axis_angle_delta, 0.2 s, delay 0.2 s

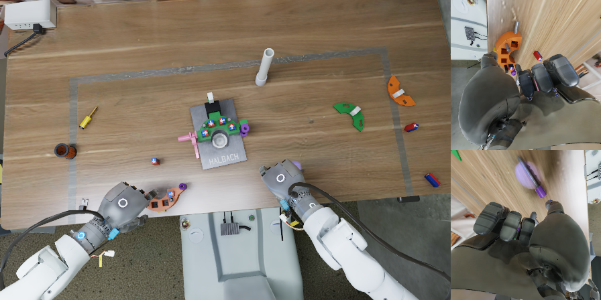R 374 -111 65, 12 -19 -98, -97 -25 -7, 32, tips -56 -140 236, -54 -179 234, -27 -142 136, -6 -143 132, 16 -145 128. L 344 247 82, 1 -1 -100, 90 -45 1, 49, tips -53 140 228, -52 199 229, -21 153 128, -1 156 123, 20 157 118. Camera 347 29 888, 16 -2 -99, -11 -99 0

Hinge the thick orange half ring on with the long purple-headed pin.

right position: -0.1 -0.8 -0.3; rotation: 0.23 0.41 -0.88 3.6; gripper: 3.4; index: 0.0 0.0 0.0
left rotation: -0.37 0.28 0.89 0.1; gripper: 5.2; thumb: 0.0 0.0 0.0
